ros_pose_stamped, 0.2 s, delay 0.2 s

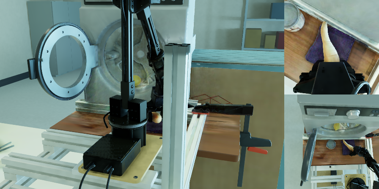R 221 -7 47, 28 17 -94, 53 -85 0, 31. Camera -623 -256 392, 90 32 -29, 33 -94 0
pose: {position: {x: 0.2209, y: -0.0072, z: 0.0472}, orientation: {x: -0.949, y: -0.269, z: -0.161, w: 0.045}}
gripper: {position: 0.0315}

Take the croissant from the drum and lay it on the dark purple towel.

pose: {position: {x: 0.2202, y: -0.0077, z: 0.0346}, orientation: {x: -0.950, y: -0.266, z: -0.156, w: 0.045}}
gripper: {position: 0.0000}
